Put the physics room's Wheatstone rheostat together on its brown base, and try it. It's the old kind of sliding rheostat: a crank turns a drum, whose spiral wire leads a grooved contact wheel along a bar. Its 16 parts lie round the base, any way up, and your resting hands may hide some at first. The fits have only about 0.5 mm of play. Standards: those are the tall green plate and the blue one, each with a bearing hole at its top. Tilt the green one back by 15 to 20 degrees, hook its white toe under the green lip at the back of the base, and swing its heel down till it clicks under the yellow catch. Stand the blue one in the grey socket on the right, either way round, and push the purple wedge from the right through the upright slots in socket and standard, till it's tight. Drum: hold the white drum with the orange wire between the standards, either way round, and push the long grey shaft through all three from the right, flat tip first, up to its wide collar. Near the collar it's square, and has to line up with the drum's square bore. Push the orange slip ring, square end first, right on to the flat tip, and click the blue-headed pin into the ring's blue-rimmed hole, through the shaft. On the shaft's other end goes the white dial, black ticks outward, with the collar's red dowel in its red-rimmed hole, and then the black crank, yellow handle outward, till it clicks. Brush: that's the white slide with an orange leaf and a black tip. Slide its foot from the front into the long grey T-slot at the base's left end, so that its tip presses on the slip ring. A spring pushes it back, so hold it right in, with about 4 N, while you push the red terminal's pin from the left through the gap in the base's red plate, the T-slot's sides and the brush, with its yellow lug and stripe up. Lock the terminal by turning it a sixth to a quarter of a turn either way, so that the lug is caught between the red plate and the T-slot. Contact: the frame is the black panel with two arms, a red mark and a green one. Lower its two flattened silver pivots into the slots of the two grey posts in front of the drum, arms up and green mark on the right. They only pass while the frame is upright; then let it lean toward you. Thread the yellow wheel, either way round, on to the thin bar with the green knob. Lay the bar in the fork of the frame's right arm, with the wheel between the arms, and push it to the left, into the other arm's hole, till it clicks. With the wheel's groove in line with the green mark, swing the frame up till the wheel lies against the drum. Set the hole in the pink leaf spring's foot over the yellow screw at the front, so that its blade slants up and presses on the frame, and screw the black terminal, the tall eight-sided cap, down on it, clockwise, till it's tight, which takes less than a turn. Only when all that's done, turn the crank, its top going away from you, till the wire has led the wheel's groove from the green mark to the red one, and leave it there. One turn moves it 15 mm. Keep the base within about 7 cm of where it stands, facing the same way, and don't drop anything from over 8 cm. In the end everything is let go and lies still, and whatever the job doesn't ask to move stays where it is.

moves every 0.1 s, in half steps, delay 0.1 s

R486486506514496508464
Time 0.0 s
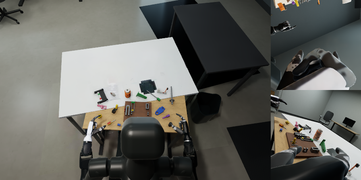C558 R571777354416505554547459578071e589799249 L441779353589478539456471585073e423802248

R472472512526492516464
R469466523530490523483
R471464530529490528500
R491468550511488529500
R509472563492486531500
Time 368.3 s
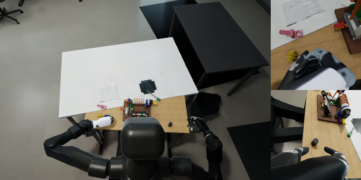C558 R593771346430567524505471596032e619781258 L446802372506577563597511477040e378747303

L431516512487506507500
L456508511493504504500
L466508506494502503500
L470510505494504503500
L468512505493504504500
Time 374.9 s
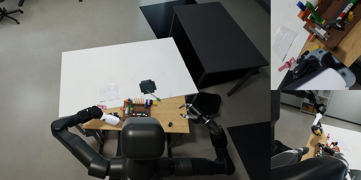C558 R574740356403523498491472596032e633763278 L469791369521574564559543432034e390732326

R451466528500500511500 L551494493510522507490e535480539
R440458534500500514500 L561490491513526507490e542474546
R457466519503498508500e512460536 L548488496510520504490
R457468522500500508500e508460541 L550484500509518503490
R450466532497502511500 L554490496510522504490
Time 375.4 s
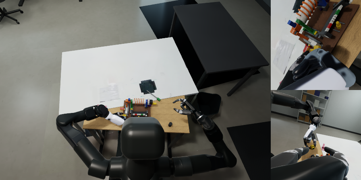C558 R563734363401511499496473596032e634757287 L479790368527570566547550427034e396729334

R437462537496500513500 L563490491511526505490
R457468522500498508500e500464550 L545494493507518504490e542472534
R458474529496498513500 L554500493509522505490e553472540
R456482546489498520500 L566500497512528508490
R454486545491498521500 L568498498510528507490
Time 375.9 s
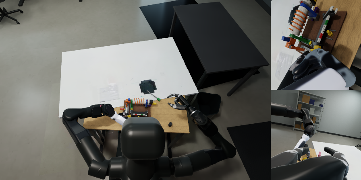C558 R552729372400498501501480598032e633752299 L491790367535567565531558424034e407726342

R454492548488498522500e472504562 L573502495510528507490
R452502554482500522500e469500562 L576510495510530507490
R460504550485500516500 L569510494509528505490
R459510546483500512500 L563508491509526505490e577480532
R460522550476504510500 L561510491510526507490e576476528
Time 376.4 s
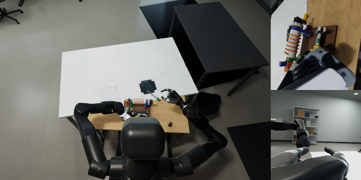C558 R545731383401485503504494600032e626754311 L504791366544565562513564424034e421725350

R462530549476504508500e474488547 L556506496512524508490
R467538543479504502500e481478540 L545508502510518504490
R477542544479508496500 L531516505509514503490
R484540543480508495500 L519522507507510504490
R487548534481508491500 L511514503503506503490
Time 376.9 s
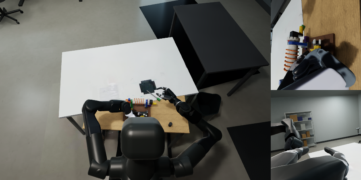C558 R539742394402484513511515598032e621753320 L514794367550562561501570429034e432723354

R494558530481508485500e494470524 L507506496e516492504
R498560526483508483500e496464521 L503504497e511488503
R499556521488506480500
R500556517492506479500 L504496501
R498566514492504476500 L504496501
